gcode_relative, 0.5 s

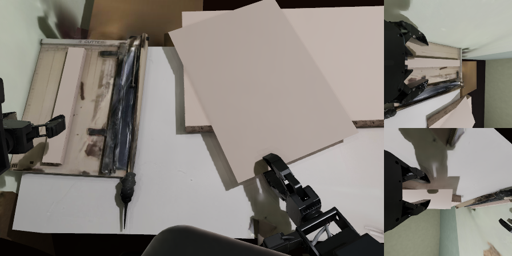R 354 -144 51, 78 45 -42, 38 19 91, 28. L 423 404 133, 64 -1 -77, -2 -100 0, 72. Camera 145 35 838, 35 2 -94, 5 -100 0

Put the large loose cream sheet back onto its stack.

T1 G91 G1 X0.0 Y0.0 Z0.0 A0.0 B0.0 C0.0 S0.0
T2 G91 G1 X-0.1 Y-0.3 Z-0.2 A0.0 B0.0 C0.0 S72.3
